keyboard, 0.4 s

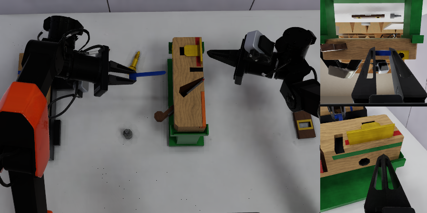R 121 771 375, -95 15 28, 28 0 96, 0. L -67 788 323, 88 47 2, -2 0 100, 18. Camera 913, 0 95 30, 100 0 0

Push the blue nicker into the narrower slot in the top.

R> a9 r1 L> d4 r1 w1 e1 l1 x18
